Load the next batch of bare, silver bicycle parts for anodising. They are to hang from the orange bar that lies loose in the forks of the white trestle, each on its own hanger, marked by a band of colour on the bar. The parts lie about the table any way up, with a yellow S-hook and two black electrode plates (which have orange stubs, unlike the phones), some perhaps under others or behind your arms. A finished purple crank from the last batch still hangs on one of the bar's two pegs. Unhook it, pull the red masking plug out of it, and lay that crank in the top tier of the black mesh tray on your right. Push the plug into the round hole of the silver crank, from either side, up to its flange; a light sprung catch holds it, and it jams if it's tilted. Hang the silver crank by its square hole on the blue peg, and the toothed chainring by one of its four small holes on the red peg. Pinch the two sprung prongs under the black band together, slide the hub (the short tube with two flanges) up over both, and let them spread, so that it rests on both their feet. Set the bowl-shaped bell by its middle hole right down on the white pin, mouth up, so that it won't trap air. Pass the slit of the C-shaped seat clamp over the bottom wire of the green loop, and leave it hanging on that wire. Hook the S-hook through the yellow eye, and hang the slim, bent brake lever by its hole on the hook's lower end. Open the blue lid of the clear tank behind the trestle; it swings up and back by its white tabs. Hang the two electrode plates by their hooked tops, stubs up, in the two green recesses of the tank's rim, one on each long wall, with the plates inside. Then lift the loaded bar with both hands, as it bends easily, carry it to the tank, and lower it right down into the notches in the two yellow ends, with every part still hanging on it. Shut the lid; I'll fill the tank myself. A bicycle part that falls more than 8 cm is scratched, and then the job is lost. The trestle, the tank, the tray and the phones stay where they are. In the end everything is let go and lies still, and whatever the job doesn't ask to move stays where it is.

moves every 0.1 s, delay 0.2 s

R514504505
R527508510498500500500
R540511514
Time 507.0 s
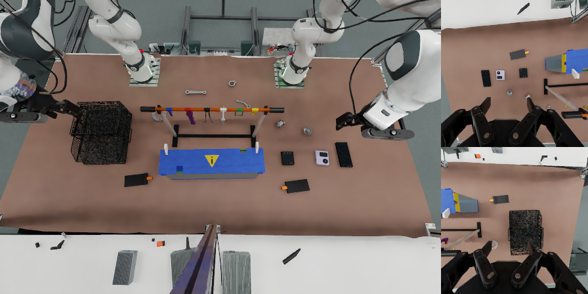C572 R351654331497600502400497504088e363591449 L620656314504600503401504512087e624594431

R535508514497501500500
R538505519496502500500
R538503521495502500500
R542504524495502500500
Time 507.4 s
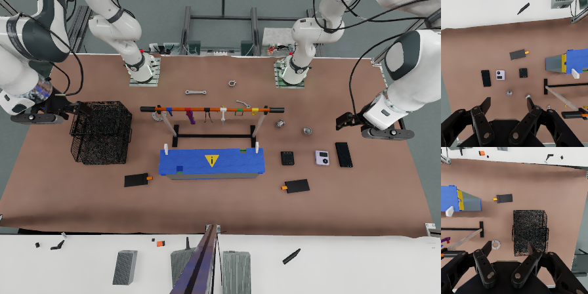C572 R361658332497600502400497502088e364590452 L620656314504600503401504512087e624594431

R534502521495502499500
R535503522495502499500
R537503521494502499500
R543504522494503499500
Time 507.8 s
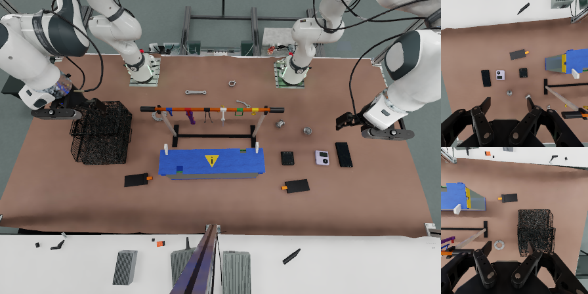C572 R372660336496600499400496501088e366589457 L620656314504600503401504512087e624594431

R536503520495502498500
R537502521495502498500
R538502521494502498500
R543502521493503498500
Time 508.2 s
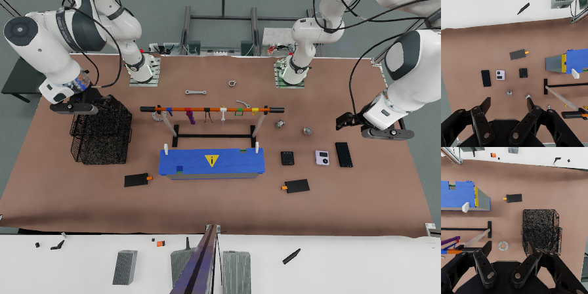C572 R383662340496600495400496501088e367589462 L620656314504600503401504512087e624594431

R535501519495503498500
R537500520494502498500
R537500520494502498500
R543501521492502498500
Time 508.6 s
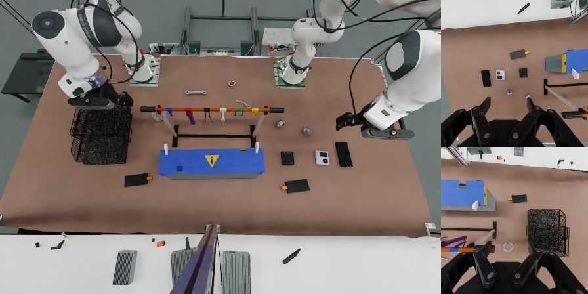C572 R394663343495599491400495501088e369588466 L620656314504600503401504512087e624594431

R534500519494502498500
R535500521493502498500
R535499520492503498500
R540500521491503498500
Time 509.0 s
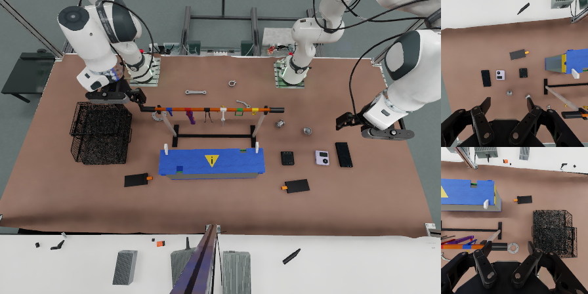C572 R406664347496599486400496501088e370588470 L620656314504600503401504512087e624594431

R532499519493502498500
R532500520492502499478
R533499519491502499478
R538500519489502499478
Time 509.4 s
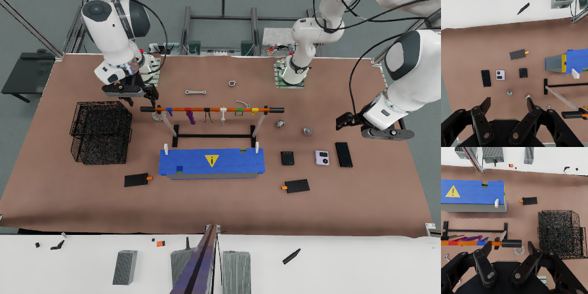C572 R418666350497598480400497502087e371589473 L620656314504600503401504512087e624594431

R528499517491502500494
R527500517490502500480
R528500516488502500480
R533501517486502500481
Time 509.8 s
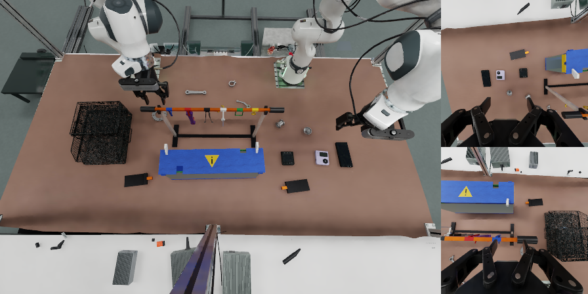C572 R430667354498596473400499502065e372589476 L620656314504600503401504512087e624594431

R525500515489502501500
R526502517487502501500
R527503516485502501500
R532505517483502500500
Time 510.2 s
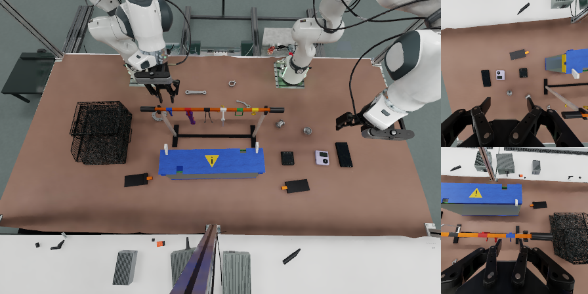C572 R440669358498593464400499502046e373589478 L620656314504600503401504512087e624594431

R522503515486502500500
R520506514484502500500
R518508512481502500500
R517509510481502500500
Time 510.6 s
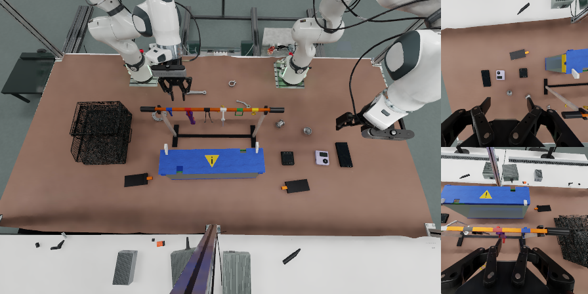C572 R452673362499588453400499501046e375590481 L620656314504600503401504512087e624594431

R516517513478502500500
R514521512475502500500
R506515508479502500500
R499520507479502501500
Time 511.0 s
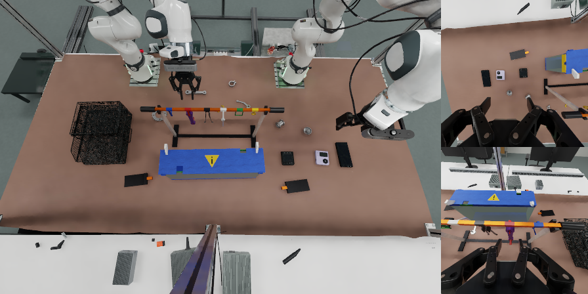C572 R461679366499578438400500501046e380591484 L620656314504600503401504512087e624594431

R494518503478503501500
R494516501478503501500
R490516500479502501500
R488511498481502501500
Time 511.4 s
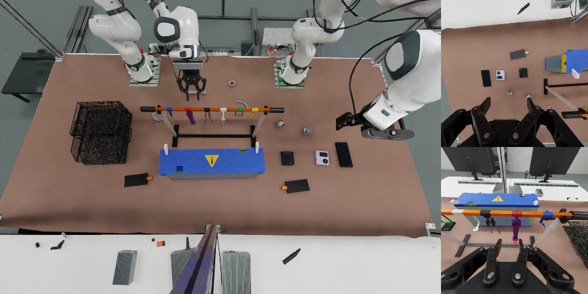C572 R465688370499568427400501501046e387595490 L620656314504600503401504512088e624594431

R487506496483502501500
R488502495484502501500
R491500494486501501500
R493499494487501500500
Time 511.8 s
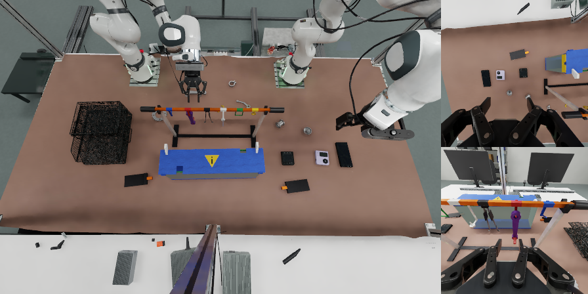C572 R463695372498560420400500502046e396601499 L620656314504600503401504512088e624594431

R493499494488501500500
R494499494489501500500
R494499494489500500500
R495496494490500500500
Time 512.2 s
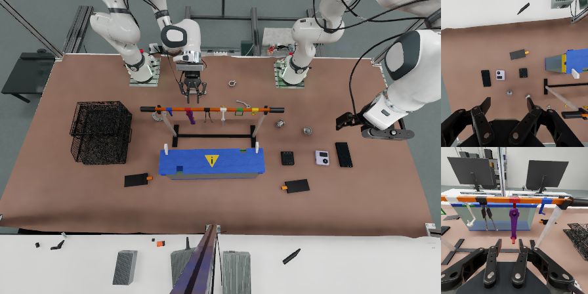C572 R462698372497555417400499503046e400606504 L620656314504600503401504512088e624594431

R495494493491500499500
R496492493493500499500
R497492493494500499500
R497492493494500499500
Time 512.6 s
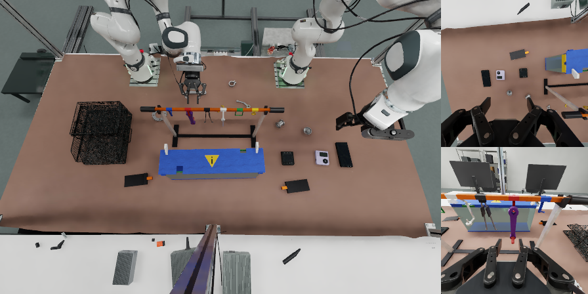C572 R462699372497552415400499503046e403609507 L620656314504600503401504512088e624594431

R497493494495500499500
R497493494495500500500
R497494496496501500500
R499495498497500500500
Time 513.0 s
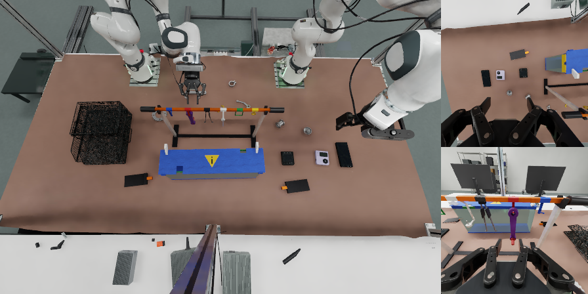C572 R462698371498550414400500503046e404611509 L620656314504600503401504512088e624594431

R500497500
hold
hold
R500502501
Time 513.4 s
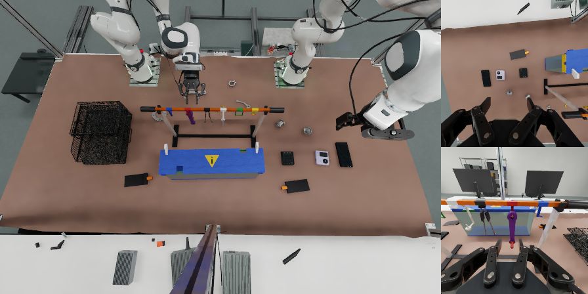C572 R461696370498547412400500503046e405613511 L620656314504600503401504512088e624594431

R501502502
R501502501
R501502501
R501502501
R501502501
R500502501
R499508490
R498512480501498500500
R497513477
R497511473
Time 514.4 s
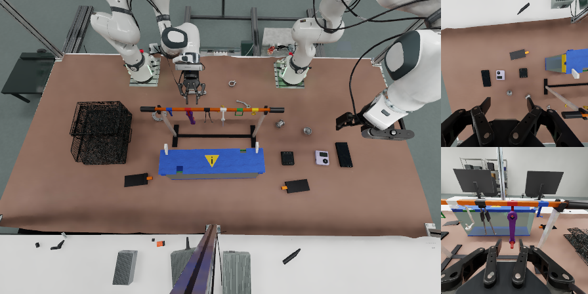C572 R461698370499548412400500502046e407614510 L620656314504600503401504512088e624594431

R499506473498498501500
R503502476497498501500
R504499479496498501500
R504497482495499501500
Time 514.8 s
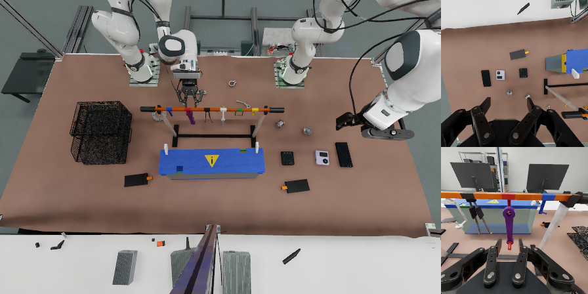C572 R459703363500552414400501500046e412615505 L620656314504600503401504512088e624594431

R505497484495499501500
R505497485495499501500
R505497484495499501500
R505497484495500501500
